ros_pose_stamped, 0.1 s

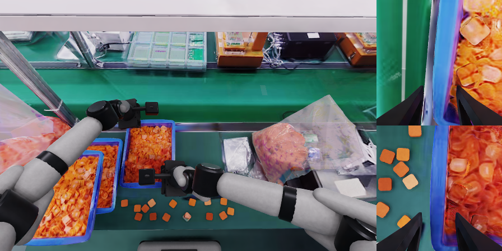R 363 33 83, 4 47 -88, 99 7 8, 38. L 596 143 80, 20 -18 -96, -98 -11 -18, 37. Camera 198 -35 753, 49 -2 -87, -1 -100 1
right_pose: {position: {x: 0.3625, y: 0.0332, z: 0.0830}, orientation: {x: -0.655, y: -0.715, z: -0.195, w: 0.149}}
right_gripper: {position: 0.0375}
left_pose: {position: {x: 0.5961, y: 0.1432, z: 0.0795}, orientation: {x: 0.734, y: -0.666, z: 0.135, w: 0.002}}
left_gripper: {position: 0.0366}

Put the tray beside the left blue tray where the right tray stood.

right_pose: {position: {x: 0.3552, y: 0.0351, z: 0.1165}, orientation: {x: -0.656, y: -0.715, z: -0.192, w: 0.150}}
right_gripper: {position: 0.0376}
left_pose: {position: {x: 0.5905, y: 0.1451, z: 0.1131}, orientation: {x: 0.732, y: -0.668, z: 0.134, w: 0.005}}
left_gripper: {position: 0.0376}
